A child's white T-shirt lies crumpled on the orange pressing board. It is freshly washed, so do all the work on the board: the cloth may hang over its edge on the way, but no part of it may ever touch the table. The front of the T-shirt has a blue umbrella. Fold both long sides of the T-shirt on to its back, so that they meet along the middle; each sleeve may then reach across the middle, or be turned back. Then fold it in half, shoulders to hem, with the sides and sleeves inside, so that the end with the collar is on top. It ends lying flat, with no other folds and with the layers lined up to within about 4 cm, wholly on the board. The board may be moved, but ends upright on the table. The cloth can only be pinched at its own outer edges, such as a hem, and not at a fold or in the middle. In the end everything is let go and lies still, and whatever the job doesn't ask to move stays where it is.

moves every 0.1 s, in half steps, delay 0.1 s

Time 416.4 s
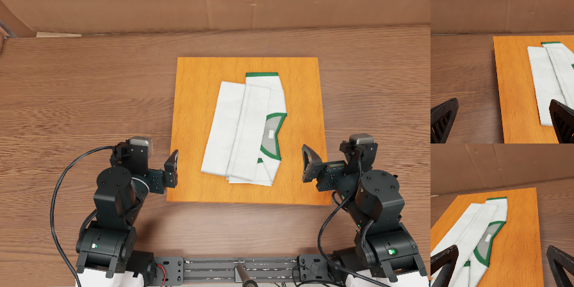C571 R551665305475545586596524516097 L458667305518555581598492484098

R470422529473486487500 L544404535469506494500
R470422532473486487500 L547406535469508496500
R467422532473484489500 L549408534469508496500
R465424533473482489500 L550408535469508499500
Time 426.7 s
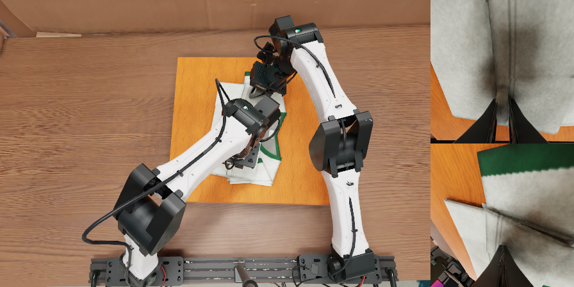C571 R516698353449586491585549482011 L501699304488599498596511475011

R493466501516506474518
R492464494518510464500
R490454496522512457500
R490446496527516455500
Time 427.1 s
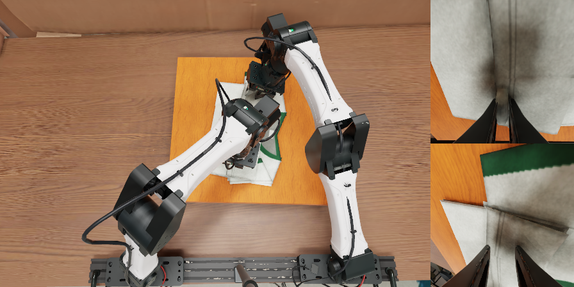C571 R515698352465593496592534484029 L501699304488599498596511475011

R496442501528516462500
R507438504526518467500
R513438507522516479500
R512442510517512489500
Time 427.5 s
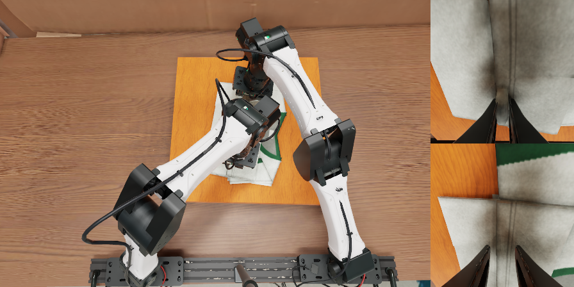C571 R511696351481598503597520484029 L501699304488599498596511475011

R510450507513510496500
R507456507511508500500
R506468503508506500500
R503468500507506502500
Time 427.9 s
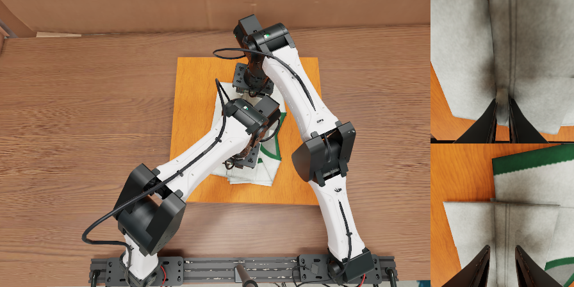C571 R513694352485599508597516481029 L501699304488599498596511475011

R503470497507504502500
R503474497506502503500
R500482500
R499496501
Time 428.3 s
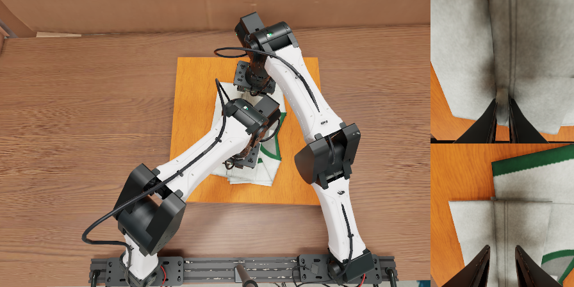C571 R513689351484598511596517480029 L501699304488599498596511475011

R499506501
R499506501
R499506499
R499506499
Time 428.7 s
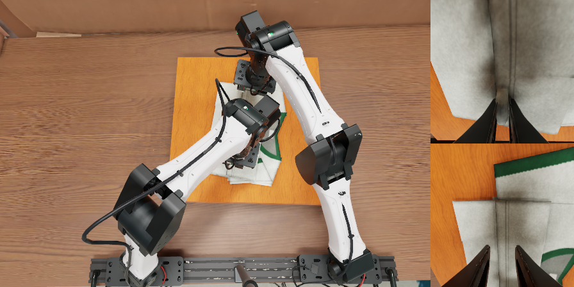C571 R513689352484598511596518480029 L501699304488599498596511475011

R499504499
hold
hold
R494512503
R490524504499498499500
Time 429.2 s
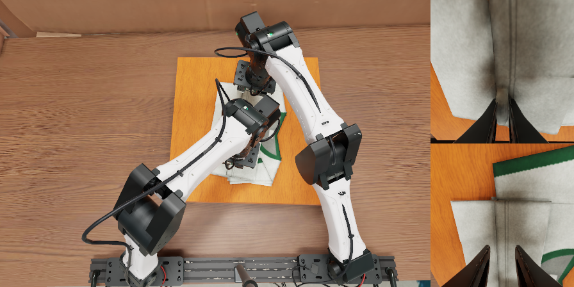C571 R513690352484598511596518480029 L501699304489599498596511475011

R489534503
R490540501494498497500
R490546498493496496500
R492544497493496496500
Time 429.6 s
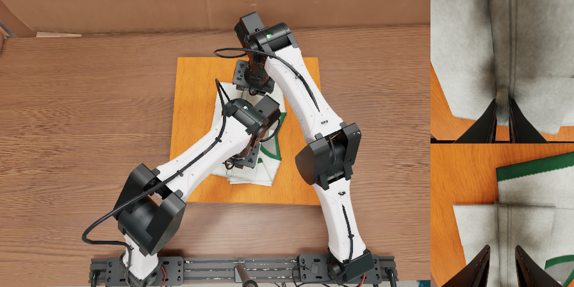C571 R512691353484598512596518481029 L501699304489599498596511475011

R493550498493498496500
R494554497490498496500
R493552496490498496500
R494550497493498496500
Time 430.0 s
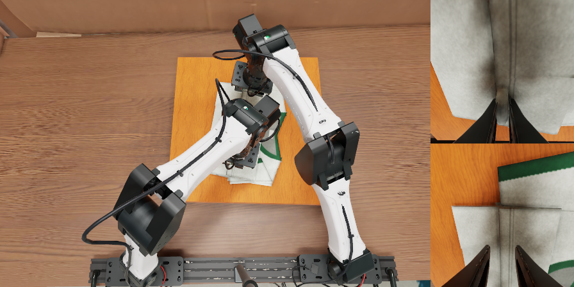C571 R512693353484598512596518481029 L501699304489599498596511475011

R493554496493498496500
R496548493490498496500
R497532494493498496500
R497526497494498497500
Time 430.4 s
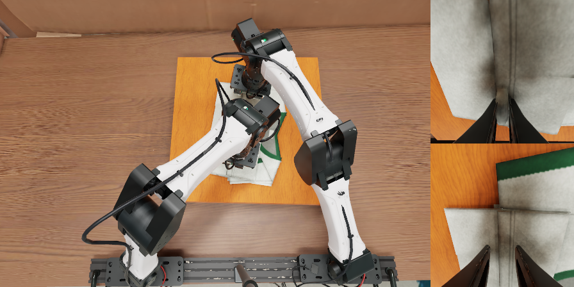C571 R511696353484598511597518481029 L501699304489599498596511475011

R497526497494498497500
R497526497494498497471
R496526496494498497471
R497524497496498498491
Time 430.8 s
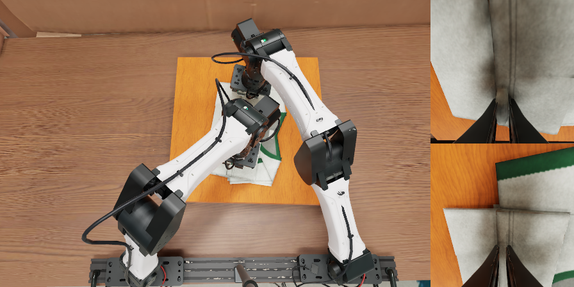C571 R511697353484598510597517481000 L501699304489599498596511475011

R497516497
R499508499
R499508499
R499508499
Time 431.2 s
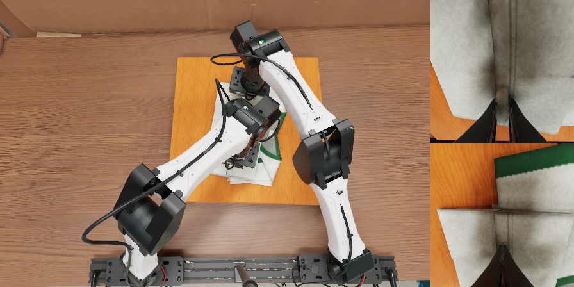C571 R511698353485598510597517481000 L501699304489599498596511475011

R499506499
R501506499
hold
hold
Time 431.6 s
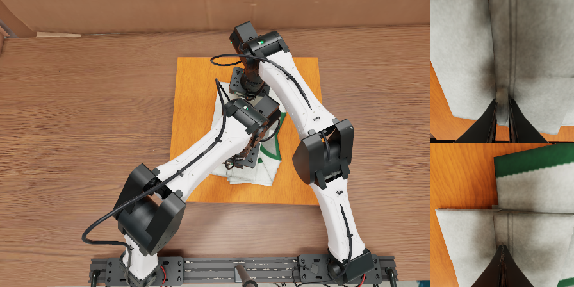C571 R511699353485598509597517482000 L501699304489599498596511475011

hold
hold
hold
R501494499499500499520
R501488499499500499520
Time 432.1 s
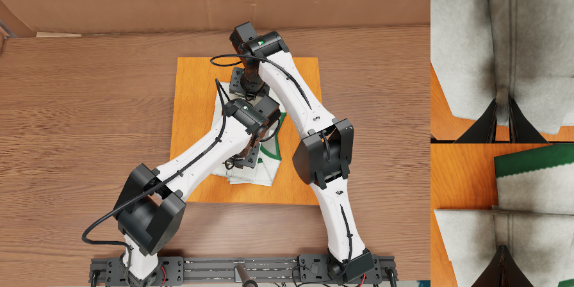C571 R511699353485598509597517482003 L501699304489599498596511475011

R500486503500500500523
R500488506503500500510
R500492506503500500505
R501496504
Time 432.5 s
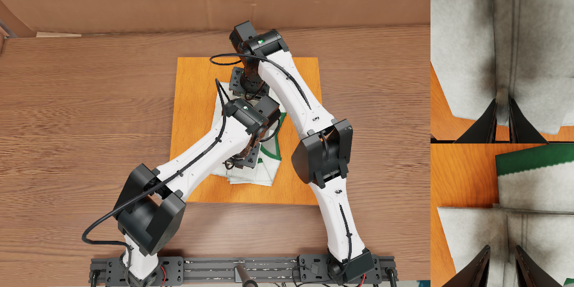C571 R511699353485598508597516482029 L501699304489599498596511475011

R501502501
R501506501
R503508500
R504510499
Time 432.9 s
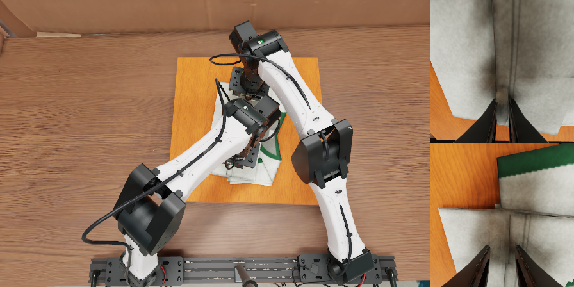C571 R510699353484598509597517482029 L501699304489599498596511475011

R504510496
R504510496
R504510496
R504510496
